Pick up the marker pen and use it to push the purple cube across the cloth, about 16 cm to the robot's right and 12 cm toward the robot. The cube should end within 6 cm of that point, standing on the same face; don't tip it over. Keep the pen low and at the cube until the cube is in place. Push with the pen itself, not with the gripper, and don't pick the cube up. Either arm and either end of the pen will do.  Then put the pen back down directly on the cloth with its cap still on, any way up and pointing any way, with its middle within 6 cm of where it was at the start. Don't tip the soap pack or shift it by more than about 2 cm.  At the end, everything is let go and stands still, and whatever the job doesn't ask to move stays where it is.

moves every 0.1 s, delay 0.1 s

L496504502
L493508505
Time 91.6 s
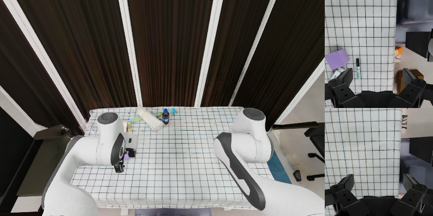C547 R570696346498600503497503400085e571613225 L446699343498600499498499400085e446612226

L484518511500500499494
L479524515501501499494
L470532520501501499488
L466537522501500499493
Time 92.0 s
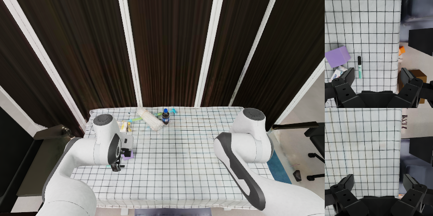C547 R570696346498600503497503400085e571613225 L438707348499600500497500400077e445610235

L464541524500500499488
L464542525500501499493
L466541525500501500488
L465542524500501500494
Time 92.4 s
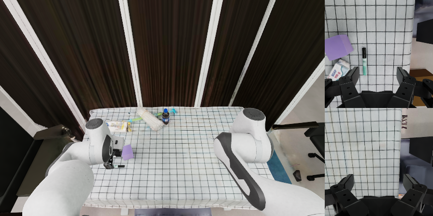C547 R570696346498600503497503400085e571613225 L423725357500600500497500400063e443606255

L466544523500501500490
L468544523500500500494
L471545522500500500490
L473546520500501500495
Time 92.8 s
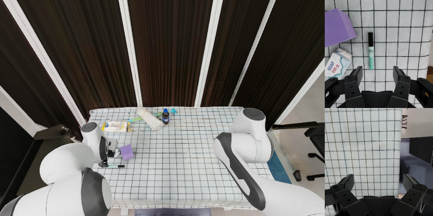C547 R570696346498600503497503400085e571613225 L410743366500600500497500400052e439608278

L479540515500500500494
L484534512
L493521507
L497514505
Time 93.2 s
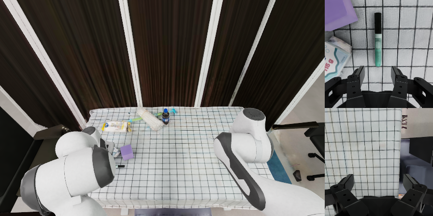C547 R570696346498600503497503400085e571613225 L403757370499600500497500400046e437613294

L499506502
L499502501
hold
hold
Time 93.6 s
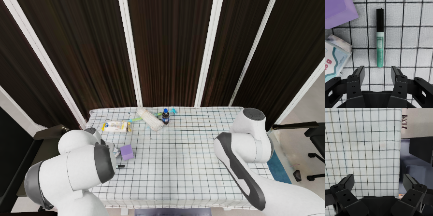C547 R570696346498600503497503400085e571613225 L403759371500600500497500400046e436614297

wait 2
L503508498
L505515496
L505520496501499500494
L503519498501499500494
L501514499500500500491
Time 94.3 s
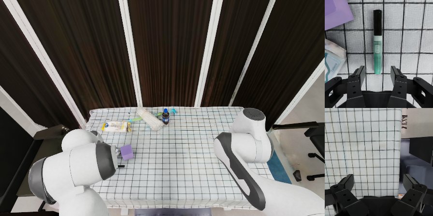C547 R570696346498600503497503400085e571613225 L404765369500600500498500400041e436616300

L501512500500500500495
L500506502500500500461
L500502501500500500464
L499499501500500500467
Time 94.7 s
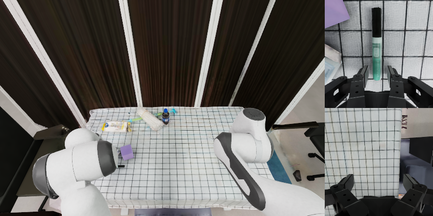C547 R570696346498600503497503400085e571613225 L405768369500600500497500400024e435618303

L500499500500500500476
L500499500500500500485
L500499500500500500485
L500499500500500500485
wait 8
L497492502500499500490
L493483504500498501490
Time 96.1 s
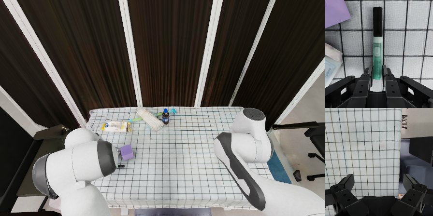C547 R570696346498600503497503400085e571613225 L404768369500600500498500400015e436617302

L483473514500493504490
L477469522499489507490
L475471531498487509490
L477473535498485511490
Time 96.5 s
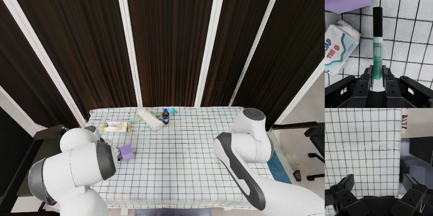C547 R570696346498600503497503400085e571613225 L396755377492600500512501401015e437616300

L486482535497486512490
L495489532496488511490
L508496529496490510490
L513498527497492510490
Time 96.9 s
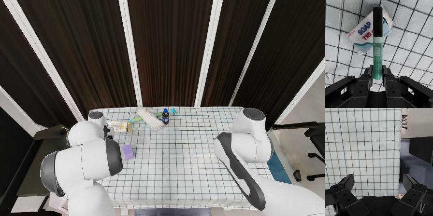C547 R570696346498600503497503400085e571613225 L393749390478597493530500405015e442619306

L528506523497495511490
L538512521496498511490
L538515515496501510490
L529513511497502508490
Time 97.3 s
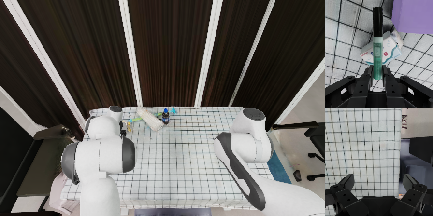C547 R570696346498600503497503400085e571613225 L408753399464592487533499406015e450624312

L515508505499502504490
L508505503
L503503502
L501502502
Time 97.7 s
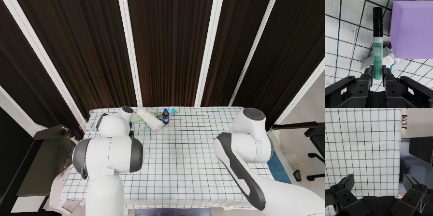C547 R570696346498600503497503400085e571613225 L412755400461591486532500405015e454626315

L501502502
L501502502
L501502502
L501502501
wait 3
L501501495500501501490
L501501489
